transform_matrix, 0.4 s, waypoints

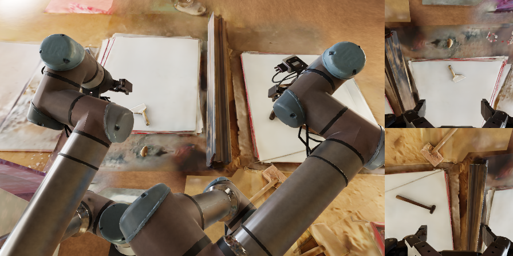R 379 -309 544, 45 -3 -89, 6 100 0, 88. L 380 277 547, 48 0 -88, -1 100 0, 88. Camera -138 -9 1108, 56 2 -83, 5 -100 1
right matrix: -0.888 0.064 0.455 0.379 0.057 0.998 -0.030 -0.309 -0.456 -0.001 -0.890 0.544; gripper: 0.088
left matrix: -0.877 -0.010 0.481 0.380 -0.010 1.000 0.003 0.277 -0.481 -0.002 -0.877 0.547; gripper: 0.088

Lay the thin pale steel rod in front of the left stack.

right matrix: -0.846 0.428 0.319 0.426 0.422 0.902 -0.089 -0.447 -0.326 0.059 -0.944 0.422
left matrix: -0.941 -0.026 0.336 0.398 -0.026 1.000 0.004 0.277 -0.336 -0.005 -0.942 0.404
